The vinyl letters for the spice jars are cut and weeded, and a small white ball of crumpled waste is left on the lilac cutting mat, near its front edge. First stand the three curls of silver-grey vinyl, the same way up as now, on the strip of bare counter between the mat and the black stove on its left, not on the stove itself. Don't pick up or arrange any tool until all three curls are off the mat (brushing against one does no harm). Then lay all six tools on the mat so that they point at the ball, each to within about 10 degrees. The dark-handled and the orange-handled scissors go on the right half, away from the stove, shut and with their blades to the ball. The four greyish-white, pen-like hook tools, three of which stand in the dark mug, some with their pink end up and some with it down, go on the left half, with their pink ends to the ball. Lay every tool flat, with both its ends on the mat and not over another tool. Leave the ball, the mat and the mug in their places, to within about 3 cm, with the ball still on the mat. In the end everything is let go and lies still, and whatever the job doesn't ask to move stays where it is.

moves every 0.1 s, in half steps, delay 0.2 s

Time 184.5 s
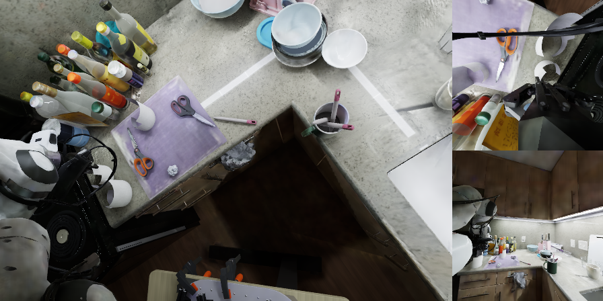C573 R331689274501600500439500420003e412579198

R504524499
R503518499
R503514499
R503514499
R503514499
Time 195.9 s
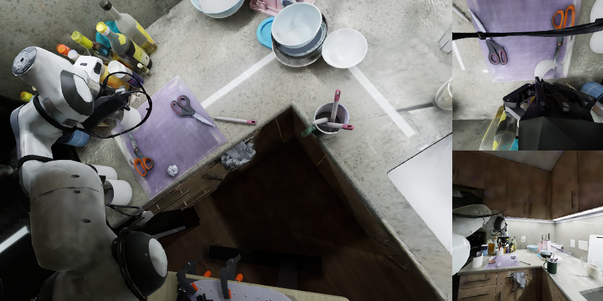C573 R360683321500600500415500447004e416602215

R425500448
R438498459
R433496457
R430496458
R421498453
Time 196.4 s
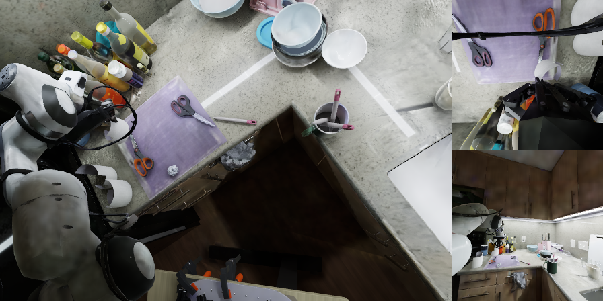C573 R349683312501600499415500447004e411600212

R435498462
R432498459
R430498458
R421498453
R437498463
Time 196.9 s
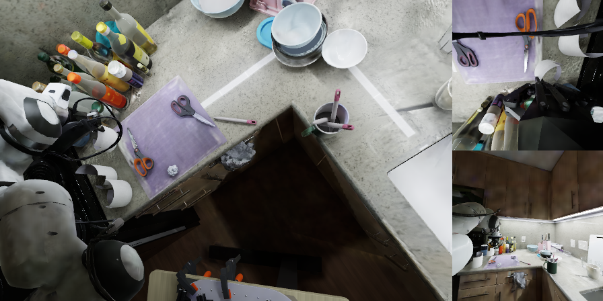C573 R337683305501600499415500447004e407600209

R440508466
R448518473
R452524479
R455528482
R465534490
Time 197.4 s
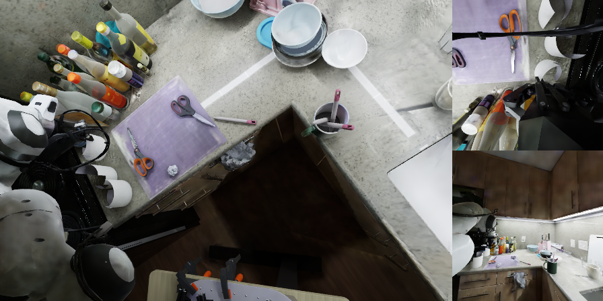C573 R327684297501600499415500447004e403600207

R473536499
R482534504
R485532505
R485530505
R485530505
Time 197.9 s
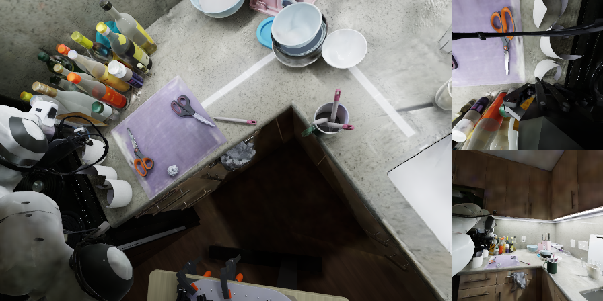C573 R324688296501600499415501447004e401602207

R487530506
R488524504
R488518504
R488512504
R488510504
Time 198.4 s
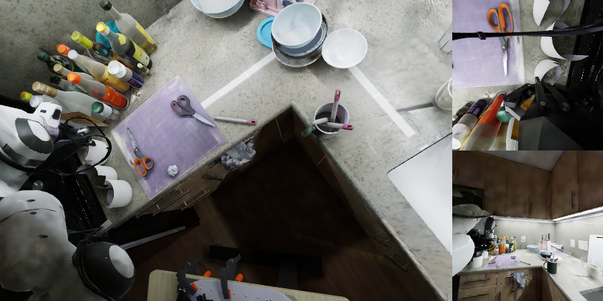C573 R324691296501600499415500447004e401603207

R488510504
R488510504
R490510505
R490506503
R492504504
R494500504
